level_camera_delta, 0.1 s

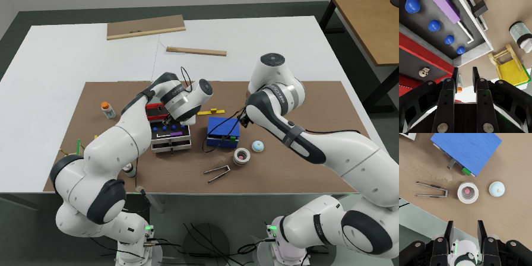R 203 777 512, -1 100 2, 85 -1 53, 35. L -167 876 592, -54 83 13, -42 -14 -90, 25. Camera 1130, -1 86 51, 100 1 0

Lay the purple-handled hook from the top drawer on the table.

R513494506500503501501 L548542514498461509501
